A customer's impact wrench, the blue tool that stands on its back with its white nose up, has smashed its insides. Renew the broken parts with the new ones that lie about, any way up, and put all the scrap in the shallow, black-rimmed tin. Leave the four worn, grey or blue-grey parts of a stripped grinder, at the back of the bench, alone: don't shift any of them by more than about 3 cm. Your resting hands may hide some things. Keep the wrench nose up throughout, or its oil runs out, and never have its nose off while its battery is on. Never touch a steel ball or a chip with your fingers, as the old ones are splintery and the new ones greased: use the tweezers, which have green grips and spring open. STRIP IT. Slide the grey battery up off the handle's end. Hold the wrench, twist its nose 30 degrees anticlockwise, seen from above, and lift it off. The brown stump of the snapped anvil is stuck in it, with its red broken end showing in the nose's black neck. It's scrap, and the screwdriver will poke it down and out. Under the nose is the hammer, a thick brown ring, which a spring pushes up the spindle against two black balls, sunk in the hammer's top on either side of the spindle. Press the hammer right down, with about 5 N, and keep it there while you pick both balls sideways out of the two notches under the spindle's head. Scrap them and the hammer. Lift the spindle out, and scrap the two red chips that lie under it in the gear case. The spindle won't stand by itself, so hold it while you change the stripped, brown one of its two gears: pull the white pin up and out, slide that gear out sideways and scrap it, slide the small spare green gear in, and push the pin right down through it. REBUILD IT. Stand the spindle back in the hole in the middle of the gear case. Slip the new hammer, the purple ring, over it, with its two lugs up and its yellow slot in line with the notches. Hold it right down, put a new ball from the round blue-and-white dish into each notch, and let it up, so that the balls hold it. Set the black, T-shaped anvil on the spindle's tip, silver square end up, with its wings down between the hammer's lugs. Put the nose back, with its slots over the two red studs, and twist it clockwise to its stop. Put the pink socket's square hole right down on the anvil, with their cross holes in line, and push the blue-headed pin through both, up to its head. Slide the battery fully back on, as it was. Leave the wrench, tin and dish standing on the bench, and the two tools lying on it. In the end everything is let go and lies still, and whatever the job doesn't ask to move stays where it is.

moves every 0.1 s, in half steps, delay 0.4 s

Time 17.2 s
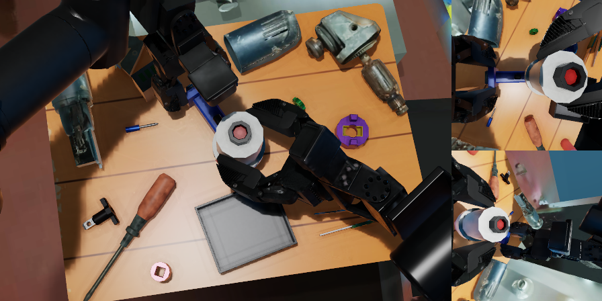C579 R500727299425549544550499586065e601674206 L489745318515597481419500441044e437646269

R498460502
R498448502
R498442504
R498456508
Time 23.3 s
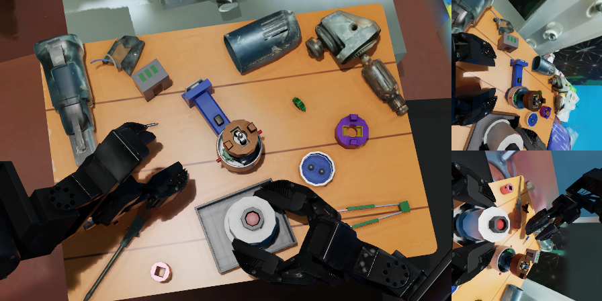C579 R505736270421550535540499592065e610668191 L478734293545575549570504429048e385646225

L497500486473482515500
L495500486473486517500
L495502486471488519500
L495502486469490519500
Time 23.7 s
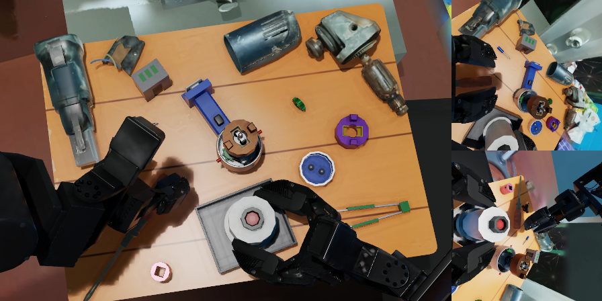C579 R505736270421550535540499592065e610668191 L476735288528587540583499444044e389651228

L497504484469496519500
L495506484469500519500
L500504492480502511500
L500504496484504511500
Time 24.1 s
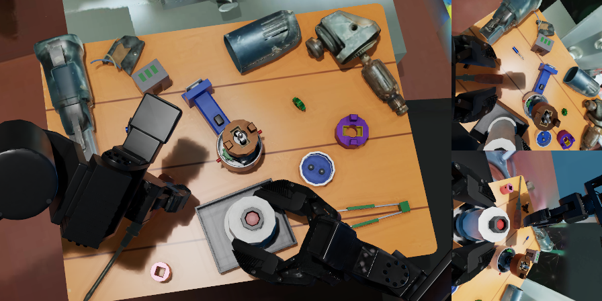C579 R505736270421550535540499592065e610668191 L474736284514596525588500452044e396656235

L494506490481506513500
L498506490480506511500e532476551
L498504498490502506500e514470539
L494504502490504508500
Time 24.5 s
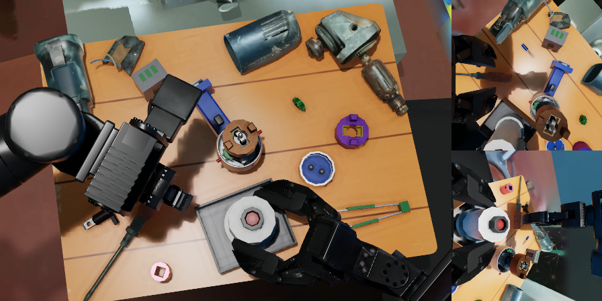C579 R505736270421550535540499592065e610668191 L473737280501600504588501453044e406657245

L494508496484508509500
L496510496482510511500
L496508498486508509500e534472541
L498504500494504504500e515474529
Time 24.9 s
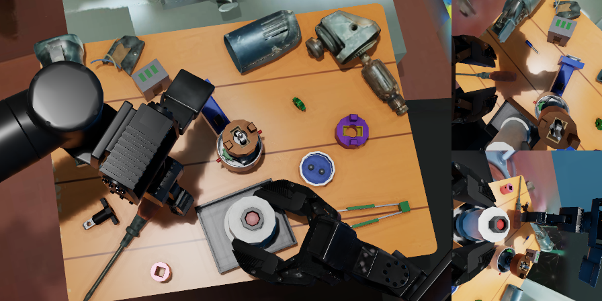C579 R505736270421550535540499592065e610668191 L473739278495600493587501451044e411654253

L492498506
L498498502
hold
hold
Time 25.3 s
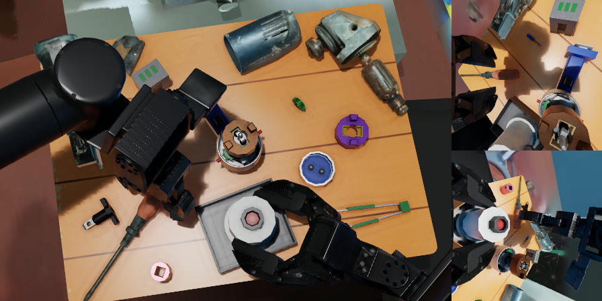C579 R505736270421550535540499592065e610668191 L473740276490598482584499446044e417651258

hold
L496518500
L496532498
L496530494
L498524492
L498522494e504498504
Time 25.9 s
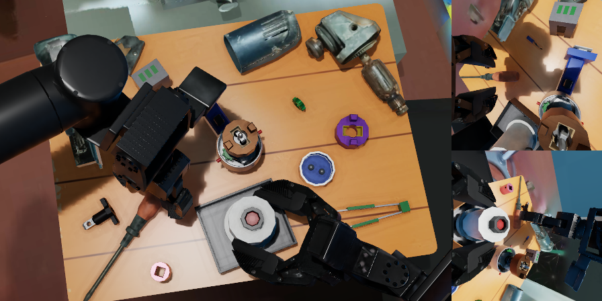C579 R505736270421550535540499592065e610668191 L472741277489598483584500446044e417650260

L498520494e504498504
L496516500
L498512500
L498512496
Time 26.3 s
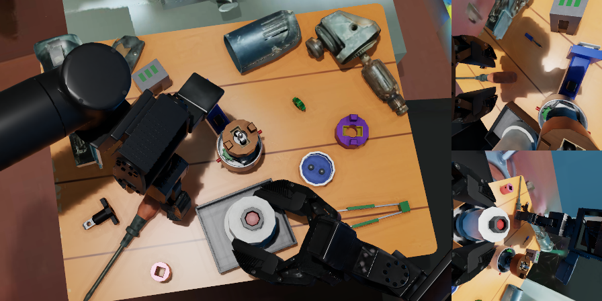C579 R505736270421550535540499592065e610668191 L471746276489598483584500446044e418652259

L498512494
L500514494
L500512496
L500506498500502500470
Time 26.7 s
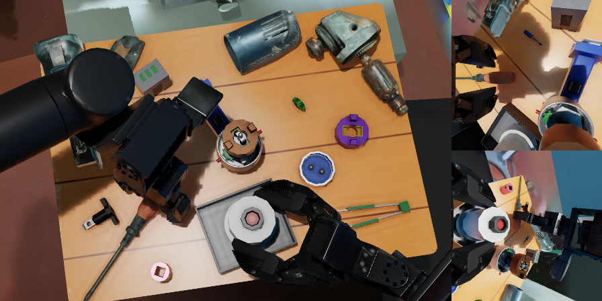C579 R505736270421550535540499592065e610668191 L471749276488598483584500446044e419652259

L500502500500502500470
L502502498500500500477
L502502498500500500486
L502502498500500500486
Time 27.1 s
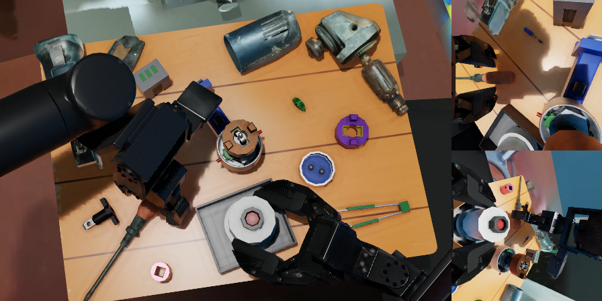C579 R505736270421550535540499592065e610668191 L470751275488598483584500446044e419652259

L500502498500500500486
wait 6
L500480498
L500460498
L504440504510508492490
L506432508523516483490
L510428506529520479490
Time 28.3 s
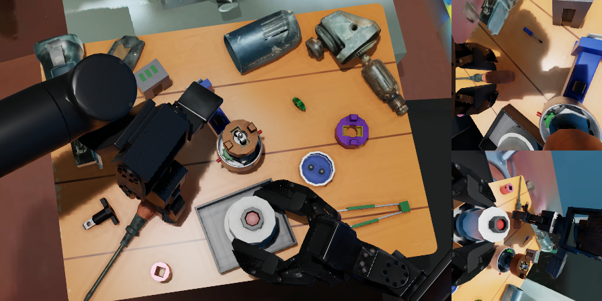C579 R505736270421550535540499592065e610668191 L470750275488598483584501445029e418652259

L516430501527520479490
L522432499525520477490
L524432499525520475490
L524434499525520475490
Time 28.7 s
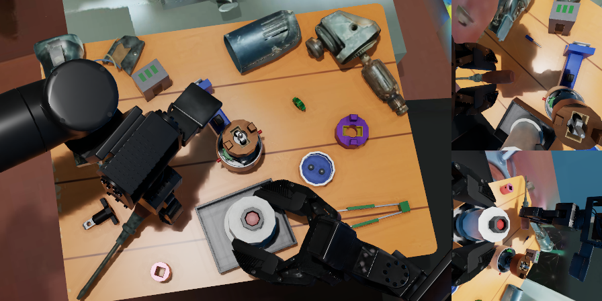C579 R505736270421550535540499592065e610668191 L471739275494600493579500439029e410649256

L524434497525520475490
L526434497525520475490
L528436497523520473490
L532436497521520471490
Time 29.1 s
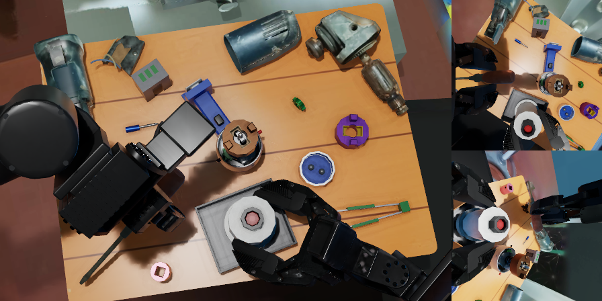C579 R505736270421550535540499592065e610668191 L475728275509599509571500430029e400645250

L530436497521520473490
L530438497521520473490
L532440495519520471490
L532440493517520469490
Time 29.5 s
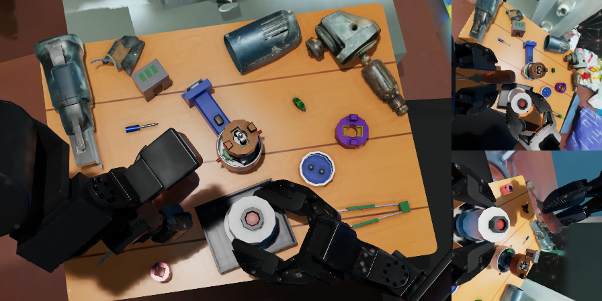C579 R505736270421550535540499592065e610668191 L481715274530593522560499420029e390640242

L534442493515520469490
L534444493515518471490e476470453
L536446490513518469490
L538446488511520468490
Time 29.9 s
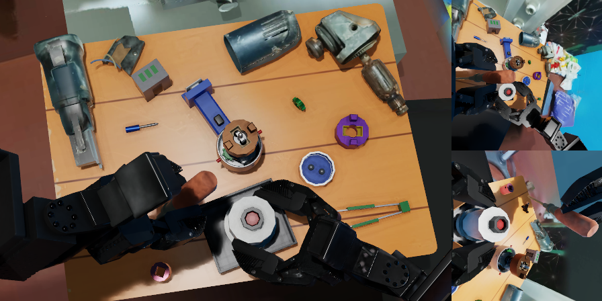C579 R505736270421550535540499592065e610668191 L490701273556578528545500411029e381632230

L536448490511518470490
L536452492509518470490
L540452490507520468490
L530470495503514476490
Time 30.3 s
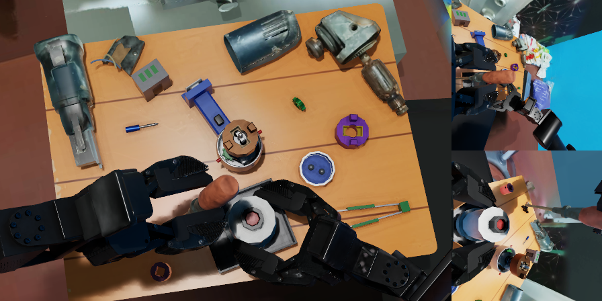C579 R505736270421550535540499592065e610668191 L497690271573563526533500406029e376626222

L522486495501508484490
L516492497501506488490
L512494497502504490490
L510494500500504492490
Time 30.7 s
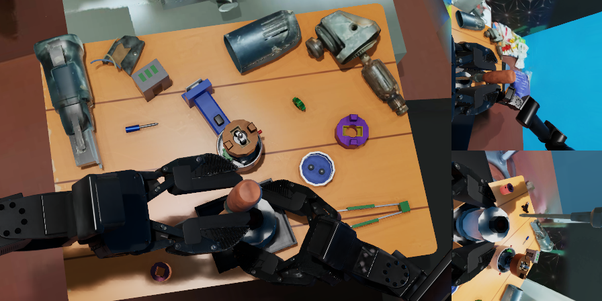C579 R505736270421550535540499592065e610668191 L506678269590541517518500402029e376626220

L512494497500504494490
L512492499502504492490
L510494498502504492490
L504500500
